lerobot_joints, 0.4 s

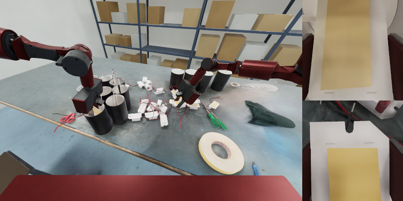R joints 11 77 -26 -56 135 67 -70, 589 -176 75, -7 39 -92, 98 19 0, 42. L joints -39 70 26 -108 -119 84 18, 450 294 156, 1 23 -97, -100 5 0, 42. Torso joints 515. Base. Head 0 42. Camera 92 1 548, 74 0 -67, 0 -100 1
{"right_j1.pos": 11.0, "right_j2.pos": 77.3, "right_j3.pos": -25.8, "right_j4.pos": -56.2, "right_j5.pos": 134.7, "right_j6.pos": 67.4, "right_j7.pos": -69.5, "right_grip.pos": 46, "left_j1.pos": -38.6, "left_j2.pos": 69.9, "left_j3.pos": 25.7, "left_j4.pos": -107.6, "left_j5.pos": -118.8, "left_j6.pos": 84.1, "left_j7.pos": 18.4, "left_grip.pos": 46, "t1.pos": 514.6, "forward.pos": 0.0, "left.pos": 0.0, "turn_left.pos": 0.0, "pan.pos": 0.0, "tilt.pos": 42.0}

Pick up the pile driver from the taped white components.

{"right_j1.pos": 13.2, "right_j2.pos": 74.6, "right_j3.pos": -23.3, "right_j4.pos": -61.9, "right_j5.pos": 136.9, "right_j6.pos": 64.4, "right_j7.pos": -65.4, "right_grip.pos": 0, "left_j1.pos": -37.4, "left_j2.pos": 69.6, "left_j3.pos": 26.4, "left_j4.pos": -108.7, "left_j5.pos": -117.2, "left_j6.pos": 82.6, "left_j7.pos": 17.6, "left_grip.pos": 64, "t1.pos": 514.6, "forward.pos": 0.0, "left.pos": 0.0, "turn_left.pos": 0.0, "pan.pos": 0.0, "tilt.pos": 41.9}
